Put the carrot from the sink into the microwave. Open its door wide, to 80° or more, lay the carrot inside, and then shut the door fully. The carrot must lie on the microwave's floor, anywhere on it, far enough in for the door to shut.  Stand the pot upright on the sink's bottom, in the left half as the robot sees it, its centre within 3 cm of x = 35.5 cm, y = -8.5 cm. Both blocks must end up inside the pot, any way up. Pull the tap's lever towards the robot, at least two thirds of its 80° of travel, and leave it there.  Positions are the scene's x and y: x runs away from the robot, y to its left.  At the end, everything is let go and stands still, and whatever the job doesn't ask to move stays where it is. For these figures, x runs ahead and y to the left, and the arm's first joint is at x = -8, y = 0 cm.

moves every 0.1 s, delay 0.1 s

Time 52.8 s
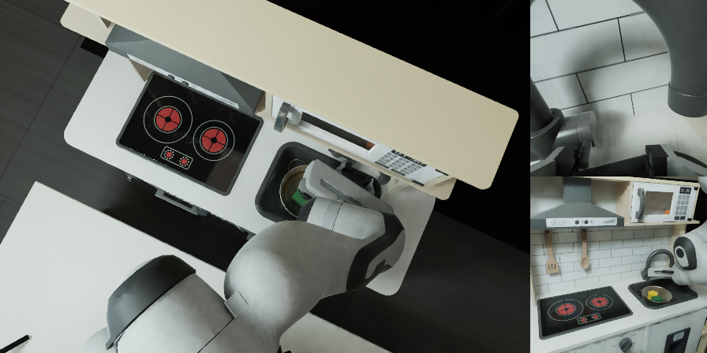C581 R550759295538547580584519449047e483635226

R502500500
R502500500
R502500499
R502500499
R502500499
R502500499
R502500499
R502500499
R502500499
R501500500
R500499501
R495493496
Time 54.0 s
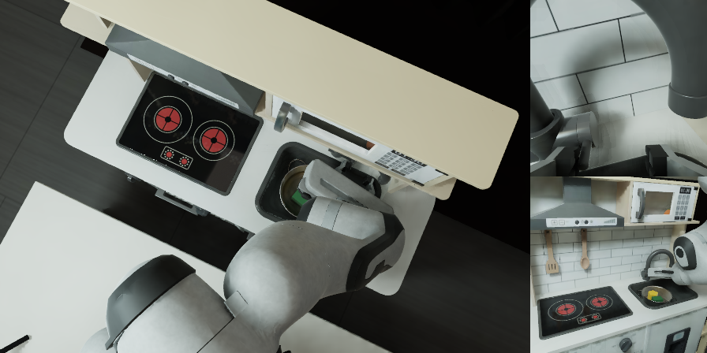C581 R551759295538546580584519449047e483635225

R491487490
R487476473500498500500
R485470463500495501500
R488469457500493501500
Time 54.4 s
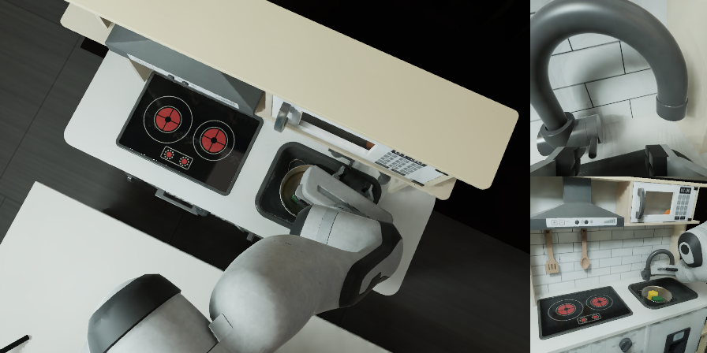C581 R548753288538546580584518450047e478631218

R489472460500492501500
R490479468500493501500
R491482473500494501500
R492486479500495501500
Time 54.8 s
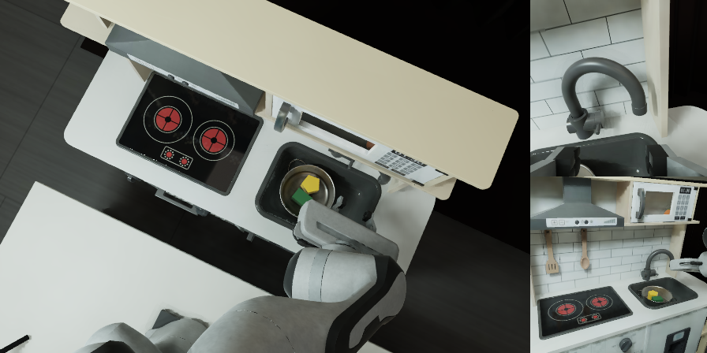C581 R546742273531546583588518457047e468626203

R492488482500496501500
R494493490
R495498497
R497501502
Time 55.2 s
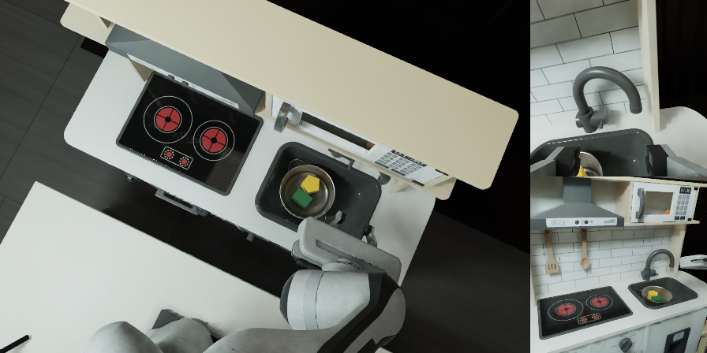C581 R545737267528546584590519460047e463625196

R497502502
R497501502
R498501501
hold
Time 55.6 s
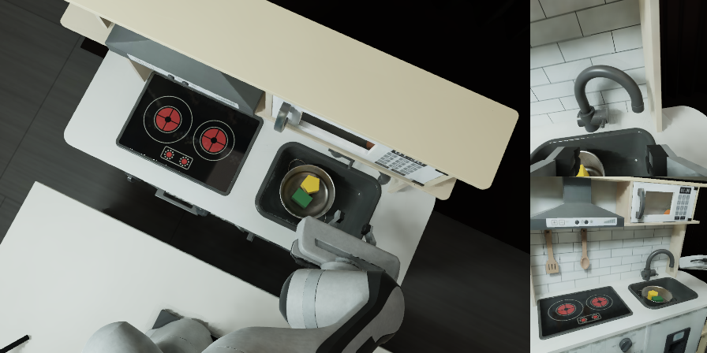C581 R544738267527546584590519460047e463625196

hold
hold
hold
hold
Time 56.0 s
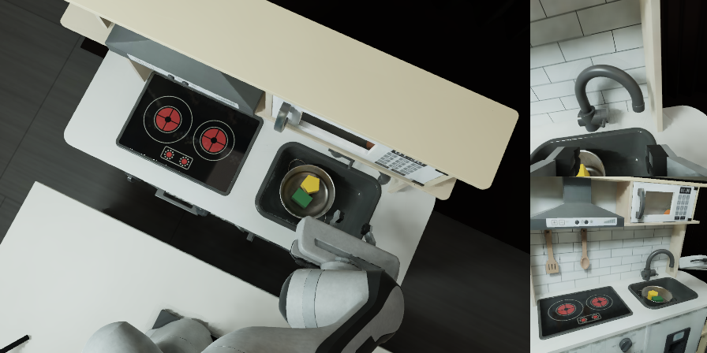C581 R544738267527546584590519461047e463625196

hold
hold
hold
hold
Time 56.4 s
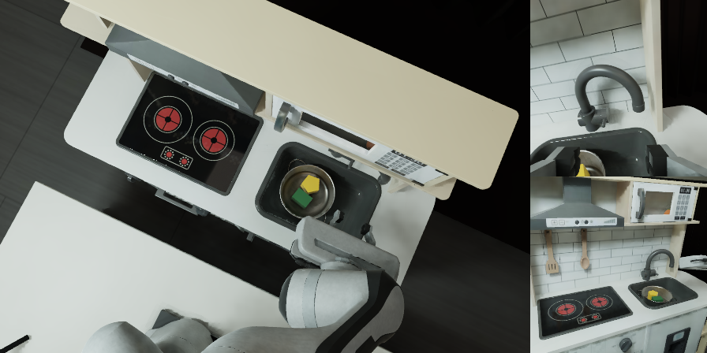C581 R544738267527546584590519461047e463625196

hold
hold
hold
hold
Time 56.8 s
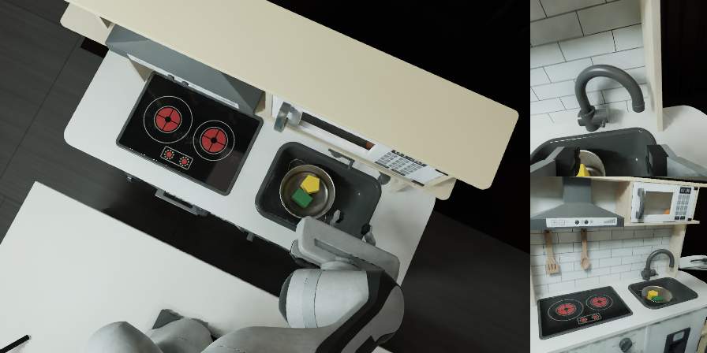C581 R544738267527546584590519461047e463625196

done
